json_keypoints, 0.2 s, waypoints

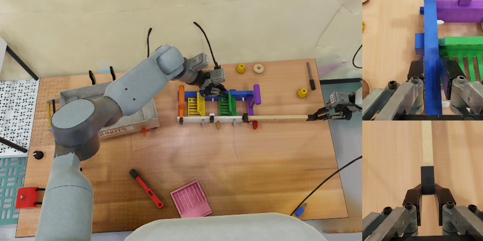R 457 -473 64, 3 51 -86, 100 -5 1, 15. L 580 -169 48, -3 -70 -71, -100 4 0, 16. Camera 101 26 965, 38 -2 -92, -6 -100 0
{"right": {"points": [453.1, -533.5, 166.8, 439.2, -471.7, 63.4, 474.6, -473.4, 63.7]}, "left": {"points": [583.3, -84.6, 133.6, 561.7, -168.3, 48.4, 597.7, -169.8, 48.4]}}

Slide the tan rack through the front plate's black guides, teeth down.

{"right": {"points": [452.7, -529.1, 166.4, 446.2, -468.1, 62.8, 466.2, -469.1, 62.9]}, "left": {"points": [583.4, -84.7, 133.7, 569.9, -168.6, 48.4, 589.9, -169.5, 48.4]}}
